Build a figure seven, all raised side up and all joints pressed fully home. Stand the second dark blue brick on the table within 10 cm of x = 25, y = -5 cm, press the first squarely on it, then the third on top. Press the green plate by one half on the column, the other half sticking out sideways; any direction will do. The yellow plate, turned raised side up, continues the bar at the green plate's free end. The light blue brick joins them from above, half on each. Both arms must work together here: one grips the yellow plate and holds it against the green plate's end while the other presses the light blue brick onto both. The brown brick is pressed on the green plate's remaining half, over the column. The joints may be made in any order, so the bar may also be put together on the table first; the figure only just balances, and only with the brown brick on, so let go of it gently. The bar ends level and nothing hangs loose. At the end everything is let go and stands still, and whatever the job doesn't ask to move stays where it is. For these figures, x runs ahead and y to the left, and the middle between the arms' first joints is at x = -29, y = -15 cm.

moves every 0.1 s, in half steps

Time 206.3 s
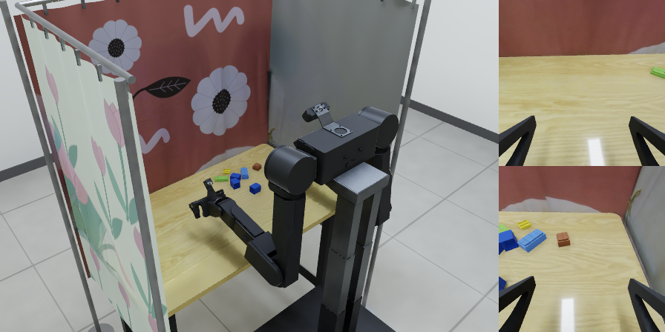C534 R546791687443540572578499563099e629785600 L455789612440538571577503564099e524785513

R490502497498500499500
R481508495495502496500
R456512490491504495500
R429512482490506497500
R433512478490502499500
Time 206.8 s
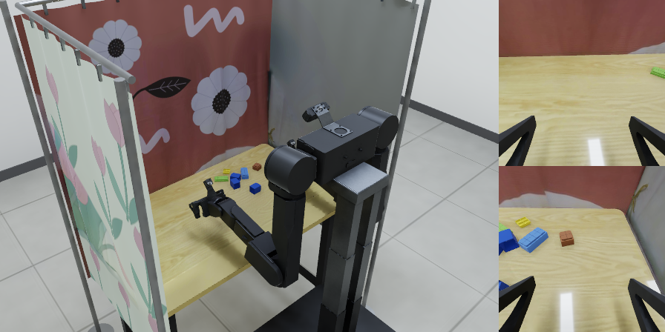C534 R539792685447546571580498560099e622787600 L455789612440538571577503564099e524785513

R434518476487502497461
R442522483486506491461e448502516
R420520477485506496475e435500522
R436512480493498496495
R441518480490500497500
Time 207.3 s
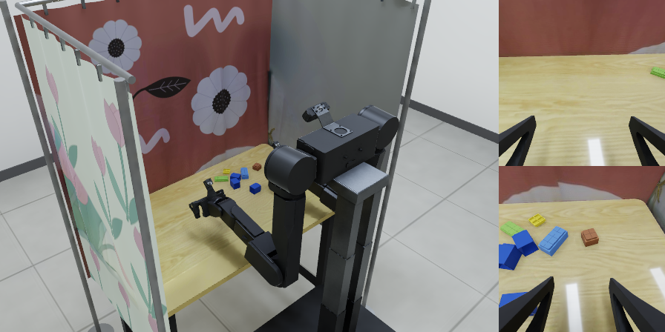C534 R526795682452553569582500557058e610787603 L455789612440538571577503564099e524785513

R441524480486506491500
R418522473484506494500e431492526
R433510478490500499500e459492536
R442514483492498494500
R446524484488506490500
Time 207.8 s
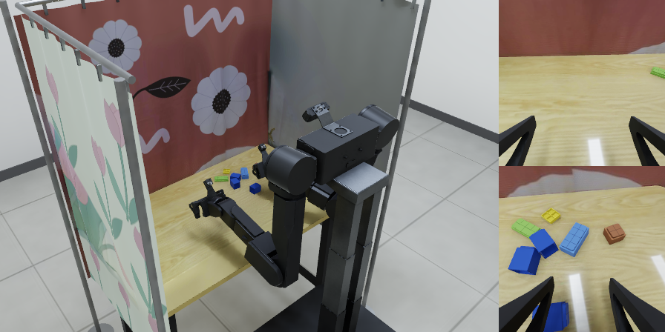C534 R513799678459563566585500553058e597785608 L455789612440538571577503564099e524785513

R427530475485504490500e432482529
R434512476490500497500e452484536
R442512483494498492500
R474516491494504495500e474488525 Le500500500
R482516487494500498500e491492526 Le500500500
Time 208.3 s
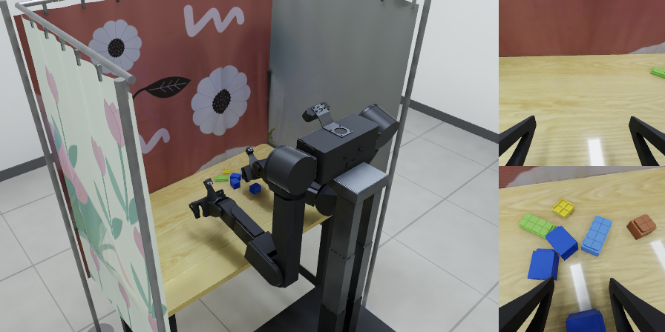C534 R501802674464570561587501550058e586782614 L455789612440538571577503564099e524785513

R469508487497498495500
R482506503e483486530 Le500500500
R470510498497502495500e472482534
R468512489497500495500
R486514498497500495500e482486524 Le500500500
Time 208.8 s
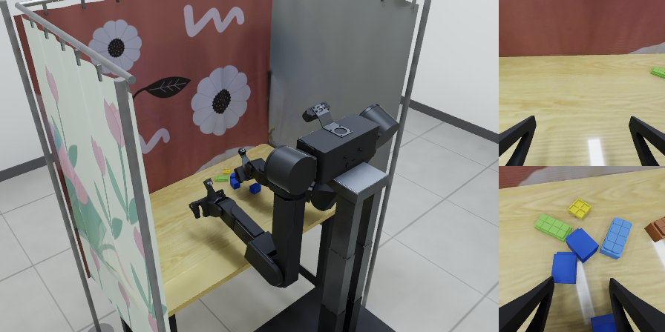C534 R494803673465572560587500549058e581779620 L455789612440538571577503564099e524785513

R484514494494502495500
R475508495
R476510498497502495500
R478508489494502498500e475482524
R479504488e481482526
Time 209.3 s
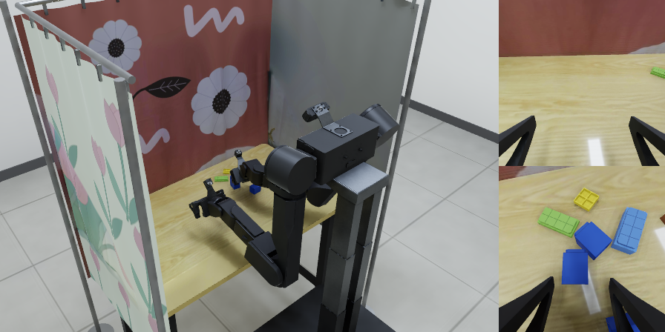C534 R489805670468576556588502547058e576776623 L455789612440538571577503564099e524785513

R486502504505496497500
R501516514
R507526511
R505524509e498490522
R502514507e498490522
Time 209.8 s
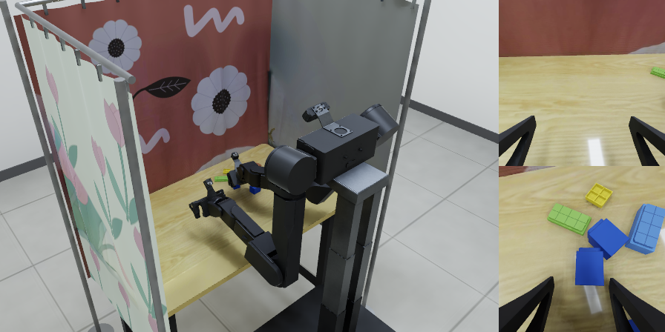C534 R487808669467577555587503548058e574774626 L455789612440538571577503564099e524785513

R504502517505500494500
R508502515
R508504512
R509504510
R509504510
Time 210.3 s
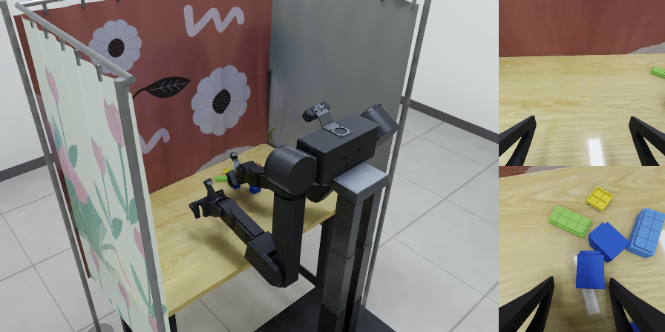C534 R486807670468576556587502549058e574773627 L455789612440538571577503564099e524785513

R508504509
R505504507
R502500504
hold
hold
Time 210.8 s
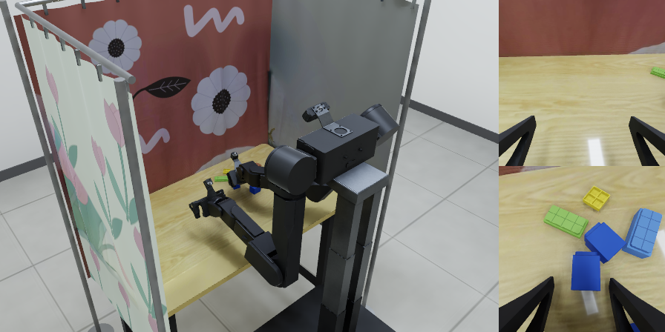C534 R487808670469576556588500548058e574773628 L455789612440538571577503564099e524785513

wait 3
R499502502
R500506503
R499516507
R499524510
R499528507e494490516
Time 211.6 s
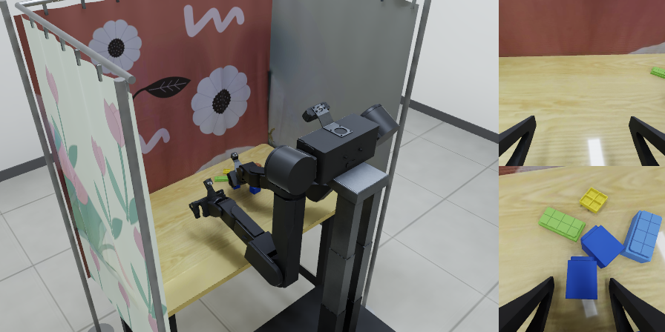C534 R487811672469576557588501547058e574773628 L455789612440538571577503564099e524785513

R497526503e493488518
R498514509
R500516503
R500514497
R499512494
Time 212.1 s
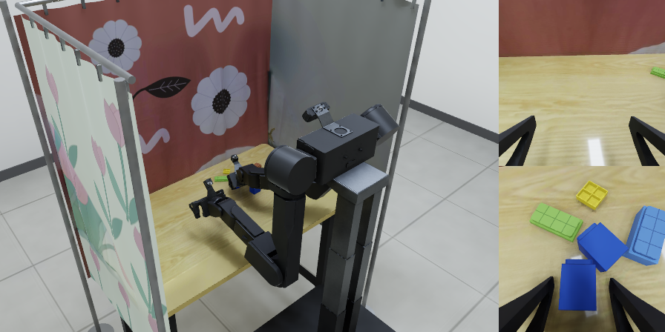C534 R487814674469576557588500547058e573771631 L455789612440538571577503564099e524785513

R497506495
R496504492e495494509
R496504492499500502460e495492512 L501498506500502497500
R497498500503500500460 L499496510499506494500
R500502500500500500460 L498490527497512487500
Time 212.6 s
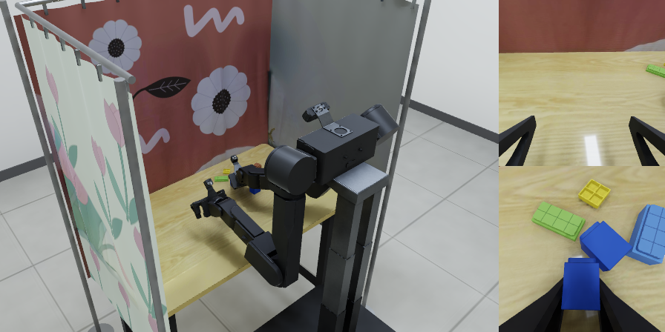C534 R487814674469576557588500548031e573771632 L457790614445542572579500561099e523785514

R500504497500500500470 L489480538497518485500
R501504496498502499470 L482468550498522483500
R500502497498500499470e498492514 L482474550495524478500
R498492499e499490520 L484478554495524475460
R502482501 L482478553494524476460
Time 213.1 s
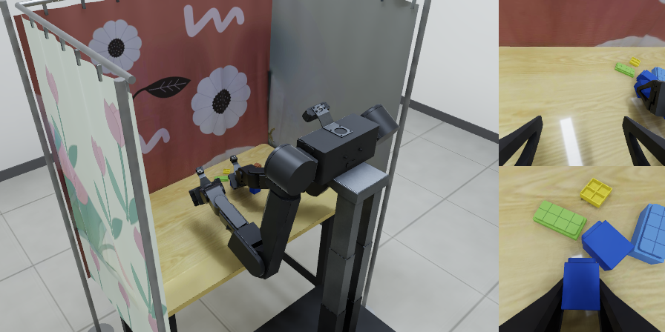C534 R487814673470577557588499548031e573769634 L457785626473553580589481542075e508783523

R502460501 L482478553494526476473
R497438500 L481482551494524476494
R487434503504498508490 L481484551494524476500
R486444501504498508490 L486486554493526474500
R494474498e498486522 L483488551492524475500
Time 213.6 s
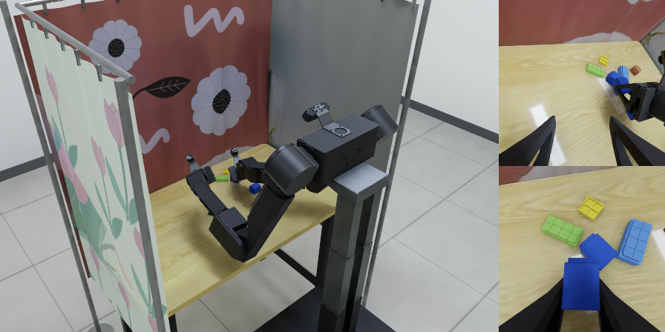C534 R487805673470577556588500547031e573768638 L457780640507559581589460521057e492777537

R497488497e497488519 L481488551492524475500
R499490504 L485488552492524472500
R497492500 L483490551492524472500
R495492496 L487496531493514484500e446454528
R494492498 L490502528492510485500e448454522
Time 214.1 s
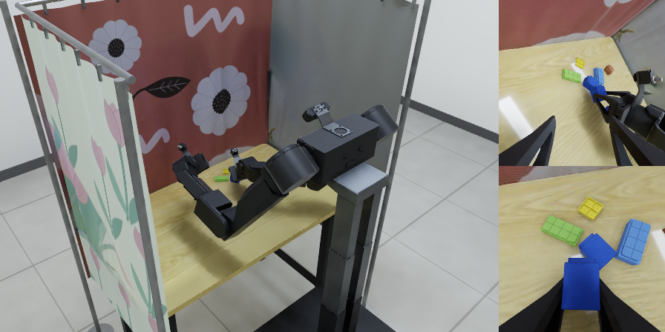C534 R487804673470577557588500547031e573766640 L456775651535556575581442505057e479766551

R496492499 L492504519490516487500
R497494500 L483498527492514485500
Re498490512 L488488521499506492500
Re497490513 L493496518498504493500e467464512
R501498506 L504502517498508490500e467462512
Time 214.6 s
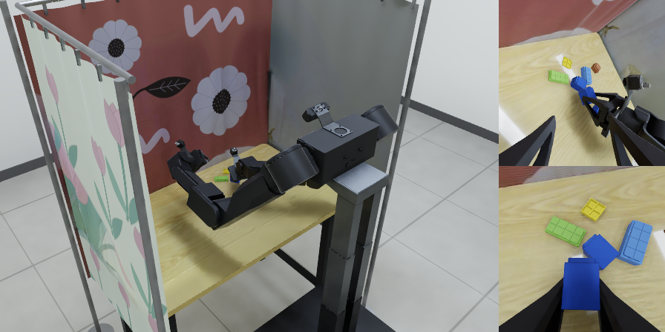C534 R487803673469576557588500548031e573765641 L457775657549553569574433499057e472759556

L490508509490510497500
R503504500 L476492504
R503504497 L485496506
L498506506e484482497
L502508510e482480500
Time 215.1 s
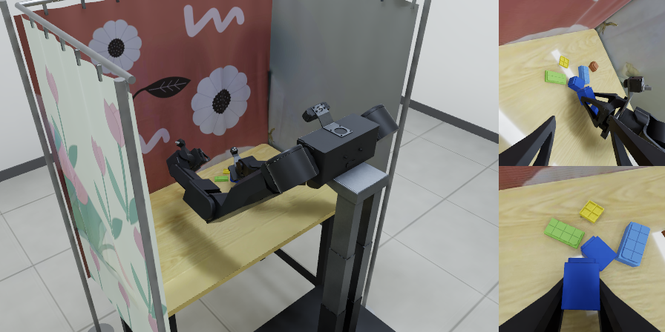C534 R487803673469576557588500548031e573765641 L457775659553553567572431497057e469754558

L496508502495502503500
Re497492510 L489500501
Re497492510 L487494500
R498492506 L487494500
R497494503 L490492499
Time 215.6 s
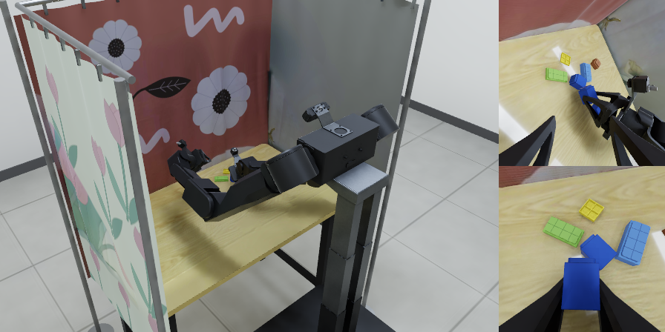C534 R487804673469576557588500548031e573764642 L457777660553554566573431498057e468752559

L490494499
L492494501
L493496499
L494498498
hold
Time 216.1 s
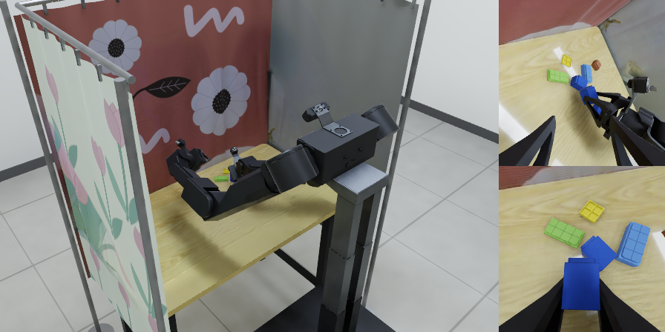C534 R487803673469576557588500548031e573764643 L456776660552554566573432498057e467752559

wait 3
R497500500e498500499
R490498502503496503490e500502497
R479492506506490505490e502504494
R471492507509484508490e503508490
R465490507511482512490e506512487
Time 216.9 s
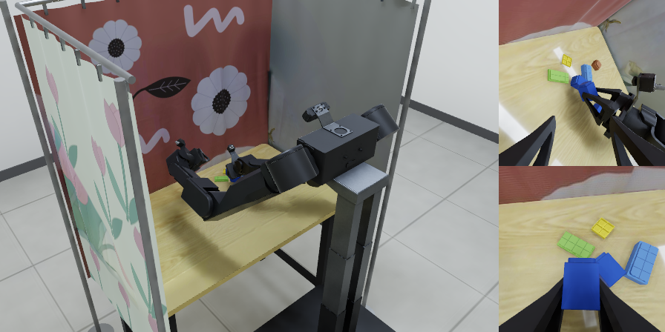C534 R481799675459570559583502556031e573765642 L456776660552554566573432499057e467752559

R461492504510480513490e507514482
R462498499510476513490e508520478
R460500495510474516490e510522475
R456496487509474520490e507522472
R454492477508472522490e504520470
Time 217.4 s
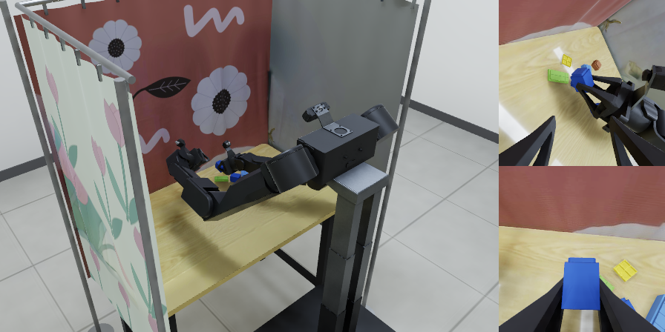C534 R471793678436554555567504574031e576767641 L456776660552554566573432499057e467752559

R453490469508470525490e504522467
R461490465505472528490e505522465
R470494462502472525490e505522465
R476494460501474524490e504520467
R479492459499476526490e503518469
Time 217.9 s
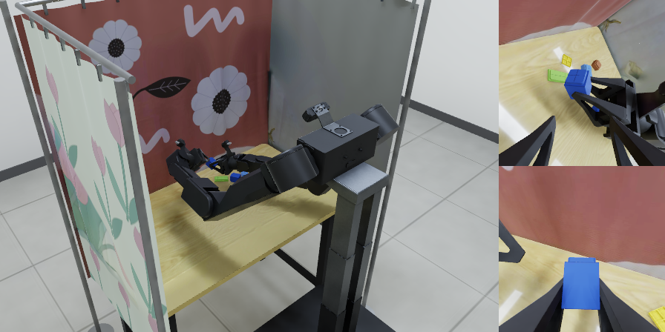C534 R461785672410526535539510591031e579772635 L456776660552554566573432498057e467752559

R485494456498478524490e503516469
R492500457495480522490e503516469
R496502461496482517490e503514471
R498506467496486515490e501512474
R499506470494490511490e498510477
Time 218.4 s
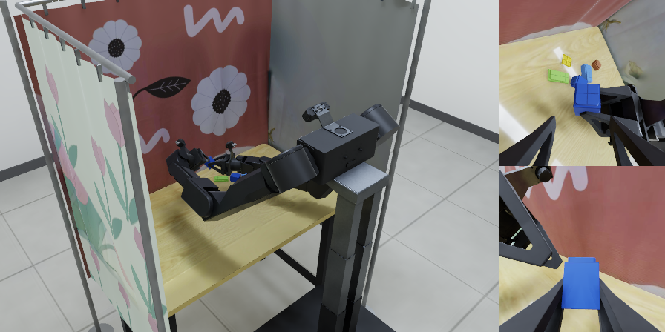C534 R460780666402509520521513597031e580774632 L456776660552554566573432498057e467752559

R498512475493494505490e498508480
R497512479494498501490e496506483
R494514482
R493512481
R493512481
R494512482
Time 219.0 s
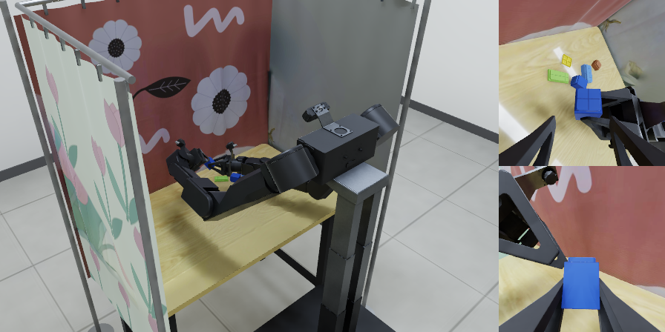C534 R460780664402507518519516597031e580774631 L456776660552554566573432498057e467752559

R496512486
R501508493
R501504498
hold
hold
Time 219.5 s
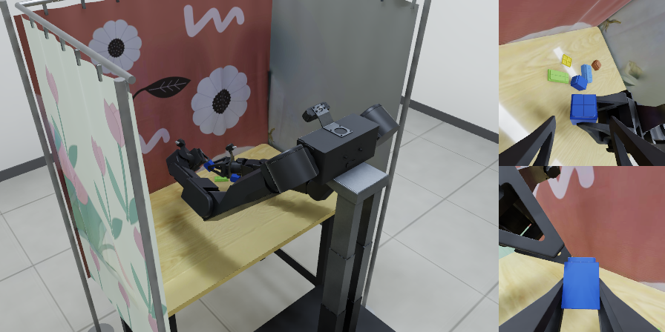C534 R459781662402507518519517597031e580775629 L456776660552554566573432498057e467751559

hold
L502502501
L505504504
L509508508
Re506494518 L513512513
Re506492521 L519516518500502497500e495488512
R500500497506496499490 L526522522e497488516
R509502518 L520518517
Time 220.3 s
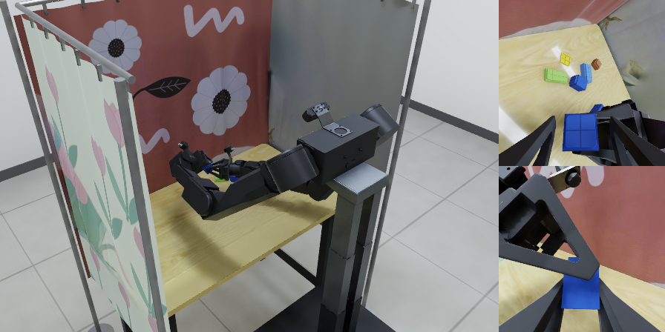C534 R458782659402507516517518597031e580774630 L459780661553554566572431499057e467751560

R509502520 L510506519
R504498514 L512500520
R497494503e504490524 L516498521
R497496500e504490524 L516498518
R500502497 L513496516
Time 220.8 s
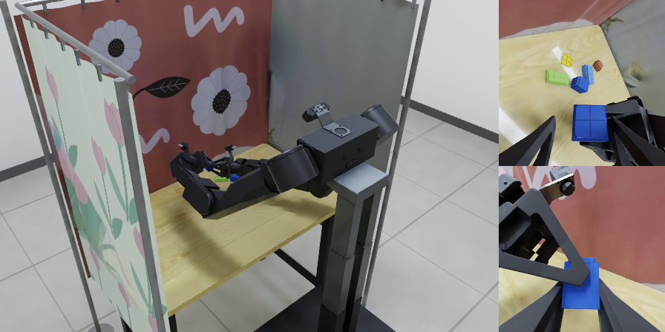C534 R459781662402507517518517597031e581773634 L459781663552554566572431499057e467750561

R501504498 L511496515
R500504497 L511494515
R499504494 L513494513502504501460e497490510
R501504496 L509494510502504501460
R501502498 L502498504500502500460
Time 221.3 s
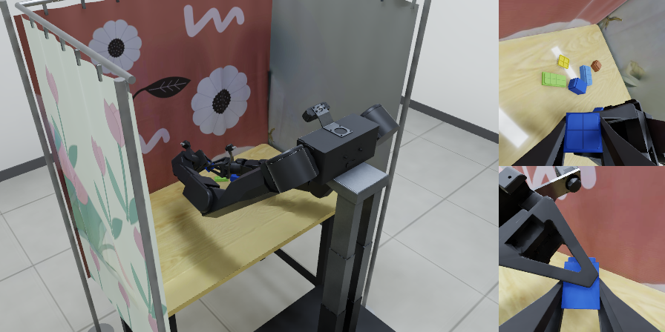C534 R459781662402507518518517597031e581773634 L461780664553554565572431497031e467749562

L497500500500498500470
L497500500500498500471
L500500500500500500471
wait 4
R500500500500500500534
R499500502500500500534
R499500502500500500530
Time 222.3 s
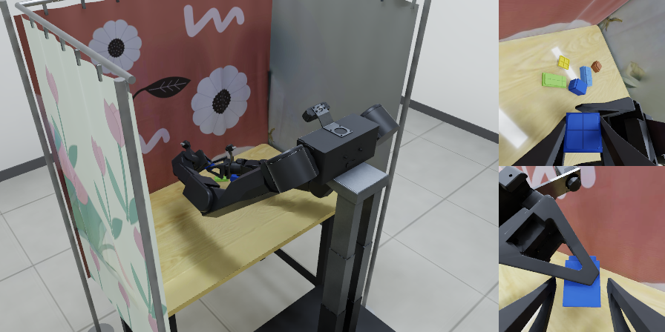C534 R459782662402507518519516597058e581773634 L461781665553553566572431498030e467749563

R500500500498500499510
hold
hold
hold
R511498499 L495494493
R524498496 L490488487
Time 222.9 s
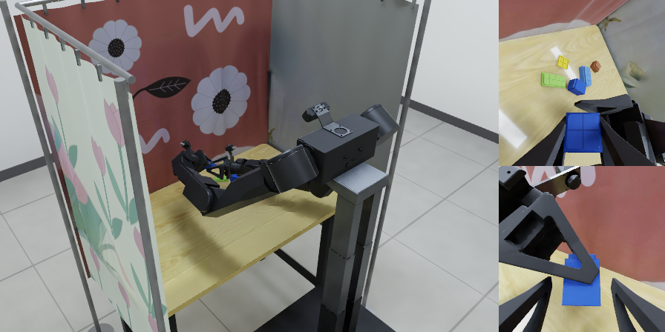C534 R460781662402508518519517597063e583774634 L461780665554553566572430497030e467749562

R548494496 L485492480502500504490
R563500493500500497500 L479498472504500508490
R557506506500502487500e556512508 L484522469504498517490
R540504518498502480500e537500521 L492538472506496524490
R528502523502498473500 L505560465505500528490
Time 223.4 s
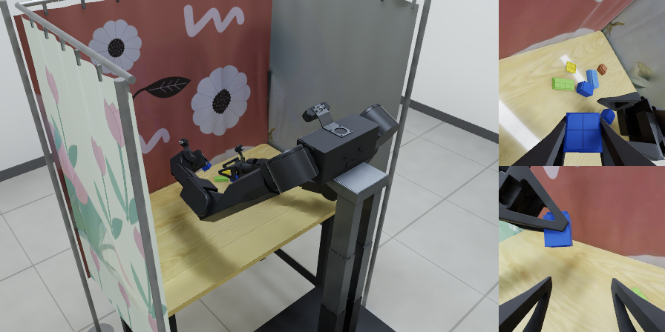C534 R473787663404522518522516596063e593776635 L457779662545555570581442494031e465750557

R524500528500498469500 L506568461507500532490
R524500533501500467493 L506566461509500533490
R528502539503502466493 L505564460510500535490
R529508537501500464495 L508562462509500533490
R526508535498500465500 L511562462509500533490
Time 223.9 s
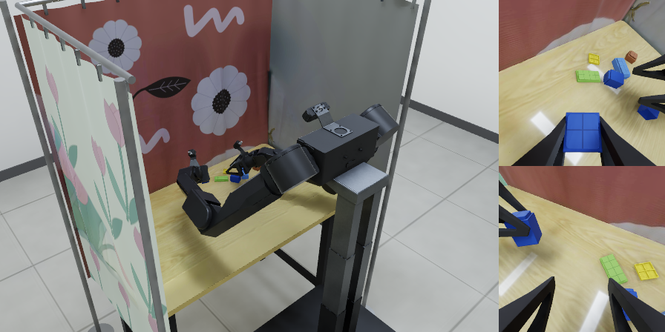C534 R481792671418554517527510596056e595773642 L456791657524558578596472491030e467756546

R528508539499500463500 L511560462509500533490
R526512537499500463500 L511560462509500533490
R526516540499500463500 L508558468507500526490
R529522540498502462500 L509552474505502519490
R519514527499502479500 L505538481498500512490
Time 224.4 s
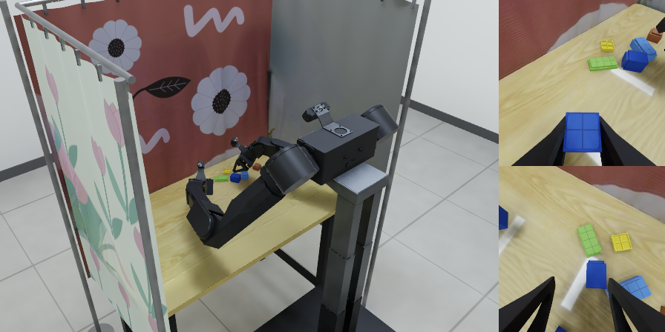C534 R488796679439578516529502596056e592767650 L456801653509555583600498490030e469759540

R512512520500502484500 L503534487497500503490
R516520516498500480500 L498536493499500504490
R508514515500500484500 L498538490
R501512514501502493500 L499532494
R499518507 L503522500
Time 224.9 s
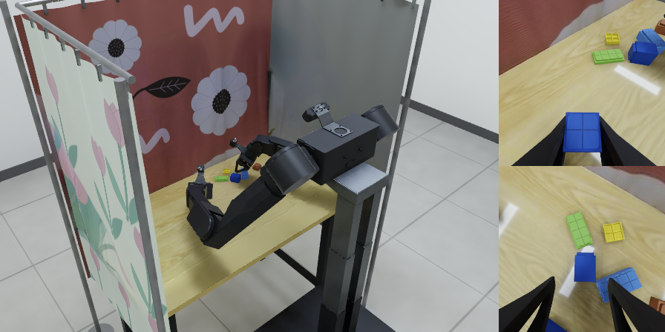C534 R490799682447583516530500595056e591764652 L454805652507555583600500491030e469760540

R500524503 L503520503
R499518502500498497500 L506514508
R498514499 L509508510
R497514500 L508510509
R494512501 L508510506
